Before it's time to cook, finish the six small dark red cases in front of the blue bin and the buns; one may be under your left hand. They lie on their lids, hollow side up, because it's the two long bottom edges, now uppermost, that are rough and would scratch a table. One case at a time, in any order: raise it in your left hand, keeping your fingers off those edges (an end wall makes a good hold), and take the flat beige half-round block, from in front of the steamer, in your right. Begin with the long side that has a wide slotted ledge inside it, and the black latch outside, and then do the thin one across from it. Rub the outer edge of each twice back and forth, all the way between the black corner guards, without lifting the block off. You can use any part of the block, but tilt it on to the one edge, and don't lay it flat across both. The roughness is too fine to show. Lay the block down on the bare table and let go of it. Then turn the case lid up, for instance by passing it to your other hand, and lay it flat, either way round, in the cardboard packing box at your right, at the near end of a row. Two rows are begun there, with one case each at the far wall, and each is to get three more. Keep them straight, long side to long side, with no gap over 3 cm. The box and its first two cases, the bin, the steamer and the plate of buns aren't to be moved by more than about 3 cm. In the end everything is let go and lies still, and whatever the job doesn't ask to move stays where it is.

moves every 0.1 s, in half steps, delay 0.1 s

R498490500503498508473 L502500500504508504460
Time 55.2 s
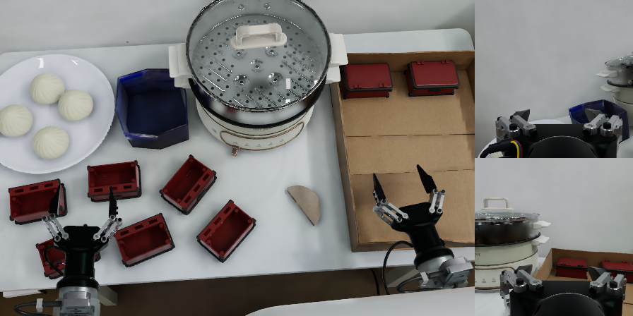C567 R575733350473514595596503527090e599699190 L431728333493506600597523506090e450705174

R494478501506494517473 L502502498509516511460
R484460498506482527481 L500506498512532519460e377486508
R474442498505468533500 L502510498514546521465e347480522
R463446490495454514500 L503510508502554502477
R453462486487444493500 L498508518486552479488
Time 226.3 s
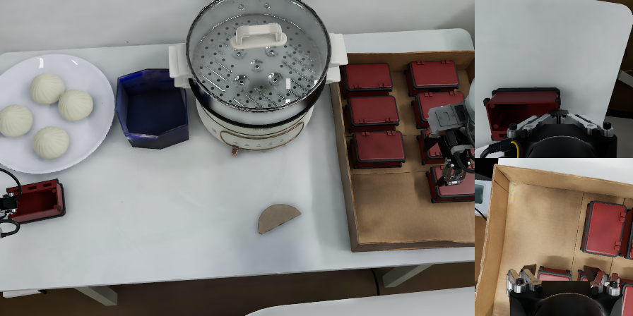C567 R589746349499600493479506598067e637642278 L381764335494596528402500479003e370644241

R346480494497476508500 L515398509506502501499
R349502482495478516500 L565406516526512506499
R347516478492480521500 L609424520543522512499
R359540465487482527500 L650452502545528510499
R365556461487484533500 L653468496545530512499
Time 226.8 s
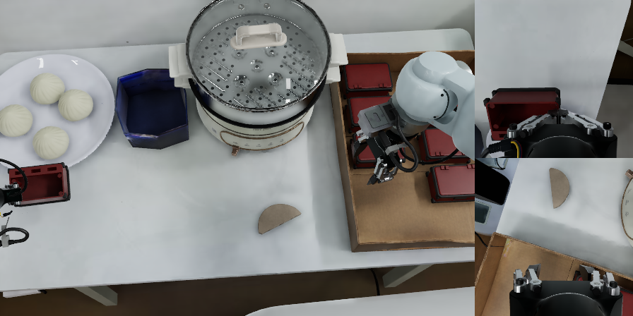C567 R557746345488599489464507593064e629646289 L393744338490587549401495488003e368640233

R376568454485488535500 L655476493545530512499
R380574451483490535500 L653478492545530512499
R392578454485490531500e456578514 L653480492545530512499
R402580457488492525500e453580512 L651482492545528512499
R431568465491496513500 L641484491541526512499e524578561
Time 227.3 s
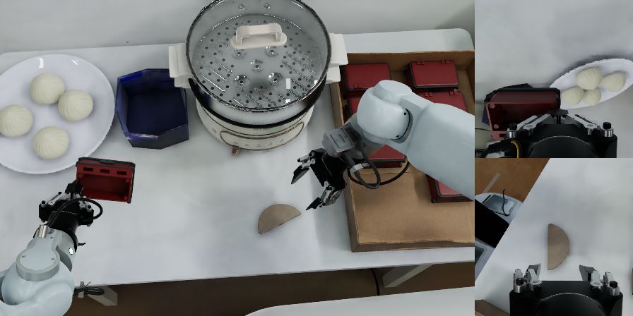C567 R529761336463590476453504588064e620659294 L428735340495554584402480507003e369646237

R454552474493498505500 L629488492537524512499e531584551
R475526488 L591492495528516507499
R489510491 L563498496518512504499
R496502498 L528500501508506503499
R496502498 L510504499
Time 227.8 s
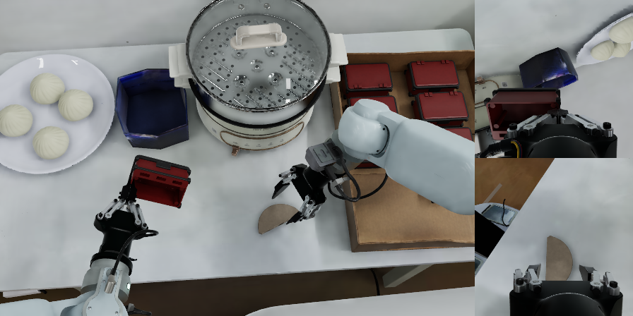C567 R522769332459587472452506588064e615666295 L453731339506530595406469516003e375661249

R496500498
R496500498
R496500498
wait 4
R496506498
R492514495
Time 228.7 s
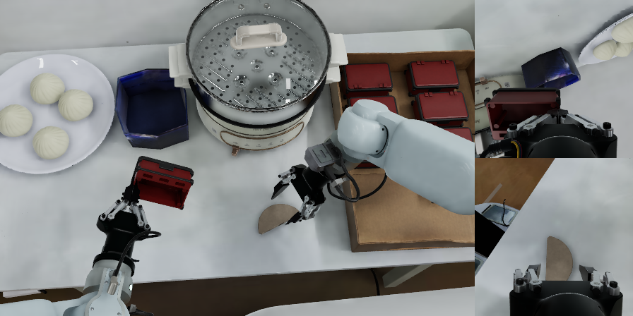C567 R521770332459587472452505587064e615667295 L453731338506530595406469516003e376661249

R495518493
R499518494500498500500
R500512498
R500510498
R500506500500500498460
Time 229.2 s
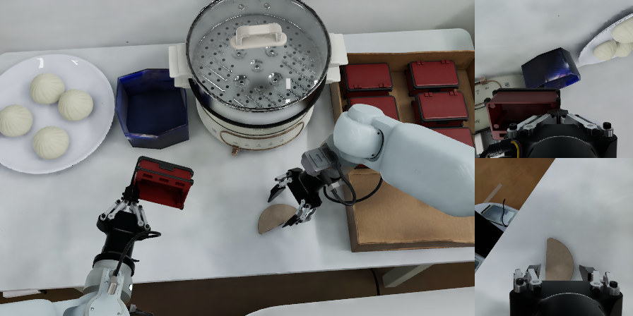C567 R520772331459587472451505587064e613668296 L453732338506530595406469516003e376661249

R502506500500500498460
R504504500500500498460
R504502500500500500460
R512484505500502500460 L500504498
R521468510500502500460 L498506496500500498499
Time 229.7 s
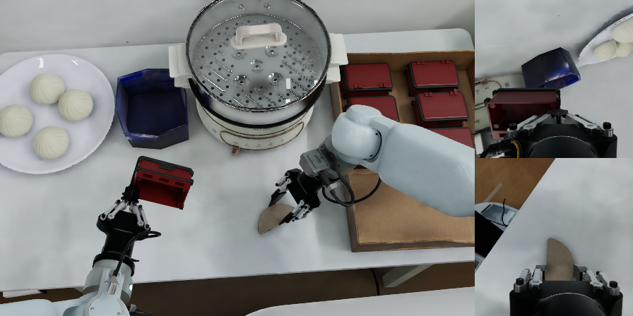C567 R519772330459587472451505587045e614668295 L453731339506530595406469516003e376661249

R512428517498520500490 L498506496
R500398522496536502490 L498506496
R476384516496552504490 L500506496
R463388511494564503490 L500504496
R452390497493564505490e538502455
